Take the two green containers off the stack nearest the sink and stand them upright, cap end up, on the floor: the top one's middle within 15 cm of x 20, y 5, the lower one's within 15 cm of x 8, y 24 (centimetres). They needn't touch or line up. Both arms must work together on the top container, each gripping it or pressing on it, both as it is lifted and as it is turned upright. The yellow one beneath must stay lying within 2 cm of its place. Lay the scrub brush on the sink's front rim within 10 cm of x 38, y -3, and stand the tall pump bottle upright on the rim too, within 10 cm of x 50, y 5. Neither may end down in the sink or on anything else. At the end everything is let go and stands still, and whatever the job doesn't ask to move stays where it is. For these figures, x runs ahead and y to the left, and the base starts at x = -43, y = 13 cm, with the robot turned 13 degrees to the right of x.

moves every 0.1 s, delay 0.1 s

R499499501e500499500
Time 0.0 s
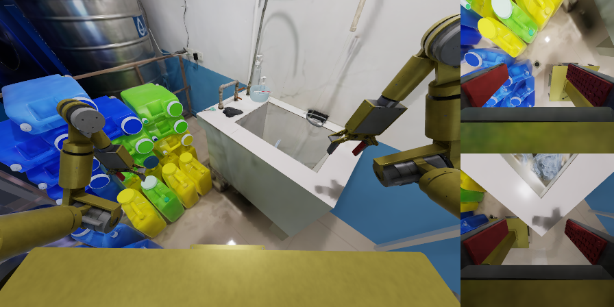C548 R603601340498600498600502496085e636572310 L394646338502600497600498500085e381615294 E500548

R497497503500503501500e499498501
R494496507501506503500e498497502
R491494512501508504500e497496502
R489493516501510505500e495493503
R486491520501513506500e495492504
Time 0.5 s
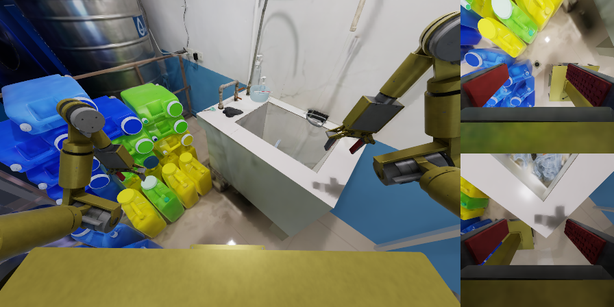C548 R601600344494600500599506486084e635571310 L394646338502600497600498499085e381615295 E500548

R485489523501516507500e494490504
R485487527501518508500e493489505
R484486531501519508500e492486505
R484484535500521509500e491485505
R486483538500523509500e491483505
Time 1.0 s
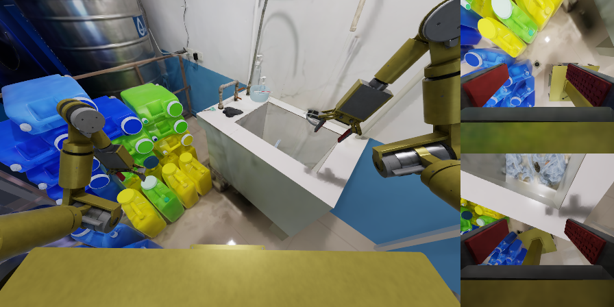C548 R593594360481598506586520453084e632565312 L394646338502600497600498499085e381615294 E500548

R486482541500525510500e491483505
R489482543500526510500e490482505
R492480545500527510500e489481504
R494480546499528511500e488479504
R498481547499528511500e488478503
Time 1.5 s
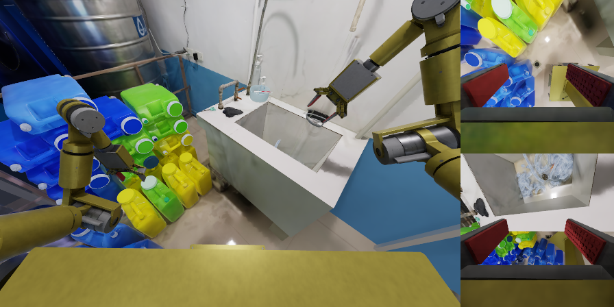C548 R589585385470593520547533418084e627555315 L394646338502600497600498499085e381615294 E500548

R501482547499529511500e488477502
R504484546499530511500e487476501
R508485544499529510500e487475500
R511487541498529509500e485472499
R514488539499529509500e485472498
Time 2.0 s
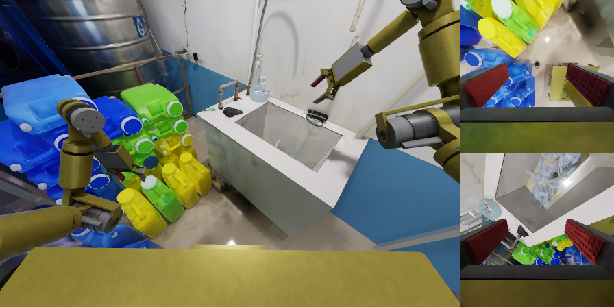C548 R593577411469587537487535407084e621543316 L394646338502600497600498499085e381615294 E500548

R516491535499528509500e486473497
R518494530499527508500e485472496
R520495526499527508500e485473495
R520497521500526507500e485475494
R520500516500525506500e486476493
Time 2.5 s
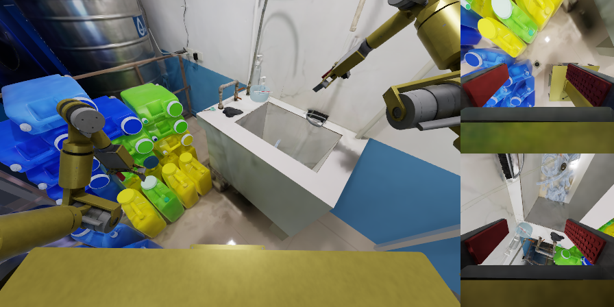C548 R606575429482584551435529430084e613527313 L394646338502600497600498499085e381615294 E500548

R519501511500523505500e486473490
R521503507501522504500e485473489
R525503503502522502500e483474487
R517502498502519503500e486476486
R512504495503517504500e487477486
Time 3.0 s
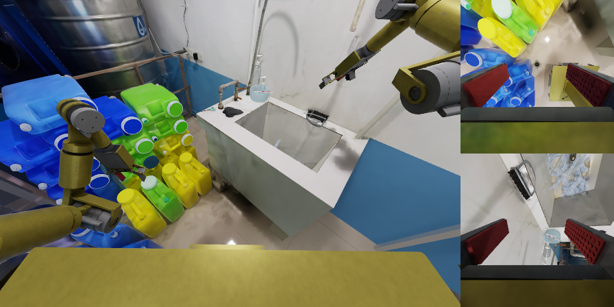C548 R620576434501581558409525467084e605514308 L394646338502600497600498499085e381615294 E500548

R513503493503516503500e486476484
R511502489503514502500e486478484
R509502488504513501500e485478483
R508503485504511501500e486479482
R505503483504509501500e487480482
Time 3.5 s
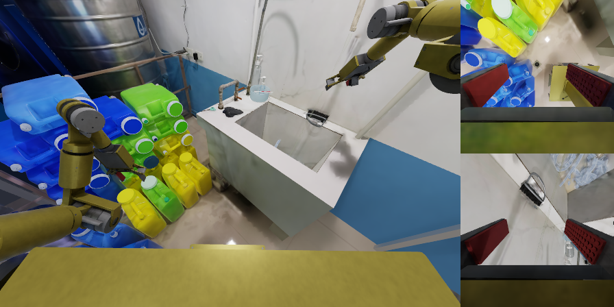C548 R629577430515577562403523495084e598503301 L394646338502600497600498500085e381615294 E500548

R504503481504508501500e487482482
R501503481504507501500e487484483
R499502481503506501500e488486484
R498504480503505501500e489487484
R498504480503504502500e489488484
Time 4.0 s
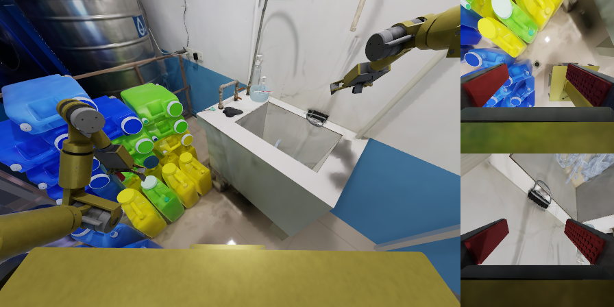C548 R633578419525572565403521513084e591493291 L394646338502600497600498500085e381615294 E500548

R496503481503502502500e490489485
R496503481502502502500e491490485
R494503482502502502500e491492487
R494503484502502502500e492493488
R494505484501501501500e493494489
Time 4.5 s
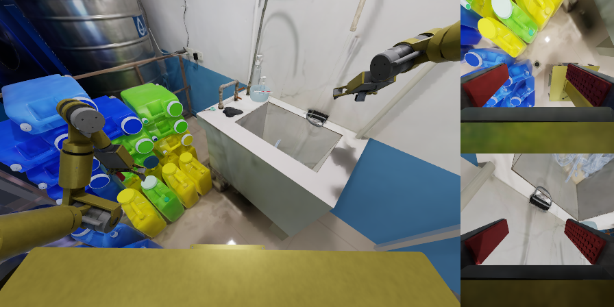C548 R633580409526569568403518519084e586488284 L394646338502600497600498500085e381615294 E500549

R494503487501501501500e494495490
R495503489501501502500e495496492
R495502492e496497493
R495501494e497498495
R495501496e498498497
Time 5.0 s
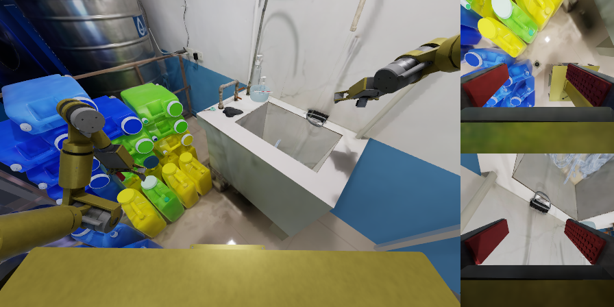C548 R631581403526568569403515521084e584485280 L394646338502600497600498500085e381615294 E500549

R496501499e499499498
R497500500
R497500500
R497501500
R496500500
R498500500
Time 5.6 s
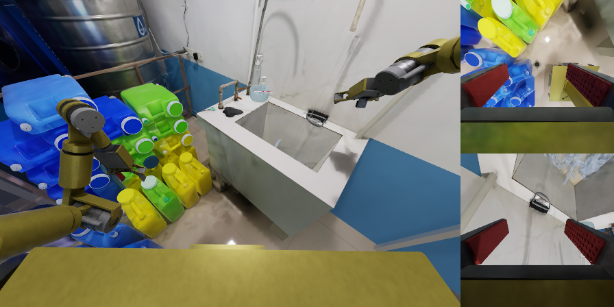C548 R631581403526568569403515521084e583485279 L394646338502600497600498500085e381615294 E500549

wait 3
B505500504
B510501508
B515501511
B518502514
B519502516
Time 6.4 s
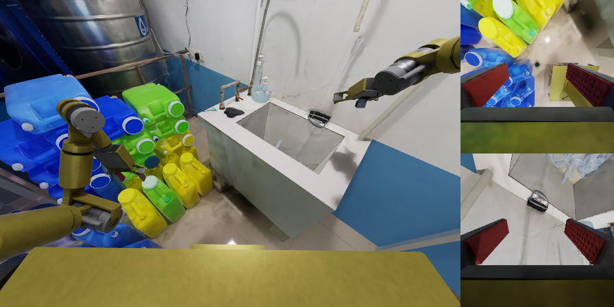C548 R630581403525568569403515521084e583485279 L394646338502600497600498500085e381615294 E500549

B519503516
B519503517
B519503517
B519503517
B519503517
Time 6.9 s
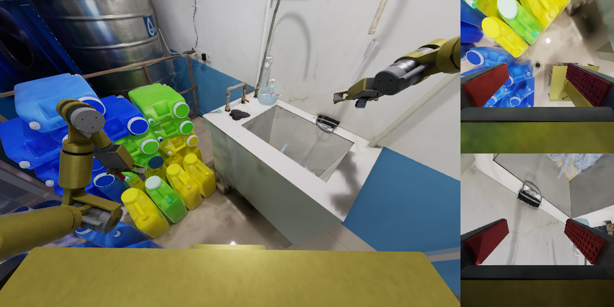C548 R629583404525568569403515520084e583486280 L393647338502600497600498500085e381617294 E500549

B519503517
B519503517
B518502516
B518502516
B518502517
